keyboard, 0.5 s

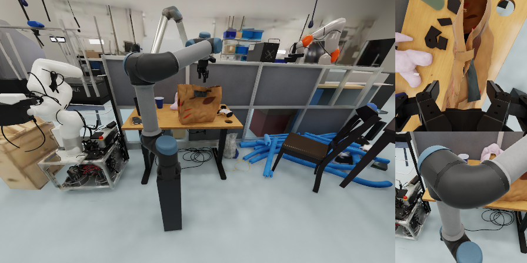R 42 163 1128, 0 96 29, 47 26 -84, 70. Camera 1245, 2 49 87, 100 -4 0

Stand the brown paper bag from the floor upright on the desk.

esc
